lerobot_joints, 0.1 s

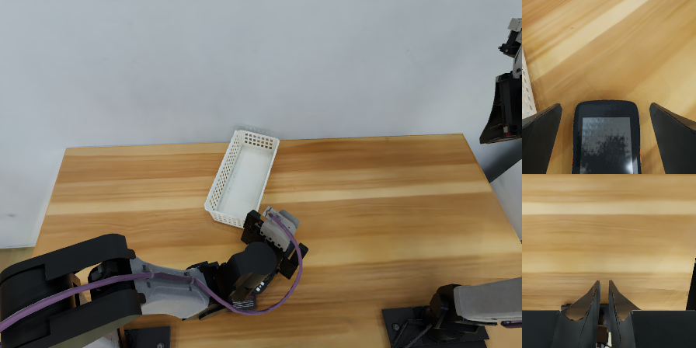R joints -11 84 111 -88 -5 -9, 269 -373 323, 48 0 -88, 0 -100 0, 8. L joints -71 98 29 47 -28 -10, 201 -20 67, 71 -62 -33, -66 -75 -2, 86. Camera -47 72 742, 52 -7 -85, -8 -100 4
{"right_j1.pos": -11.0, "right_j2.pos": 84.3, "right_j3.pos": 110.6, "right_j4.pos": -87.8, "right_j5.pos": -5.2, "right_j6.pos": -9.5, "right_grip.pos": 9, "left_j1.pos": -70.9, "left_j2.pos": 97.5, "left_j3.pos": 28.8, "left_j4.pos": 46.6, "left_j5.pos": -28.0, "left_j6.pos": -9.8, "left_grip.pos": 99}

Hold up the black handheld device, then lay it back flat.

{"right_j1.pos": -11.0, "right_j2.pos": 84.3, "right_j3.pos": 110.6, "right_j4.pos": -87.8, "right_j5.pos": -5.2, "right_j6.pos": -9.5, "right_grip.pos": 8, "left_j1.pos": -70.7, "left_j2.pos": 101.6, "left_j3.pos": 27.6, "left_j4.pos": 51.2, "left_j5.pos": -27.3, "left_j6.pos": -10.6, "left_grip.pos": 100}
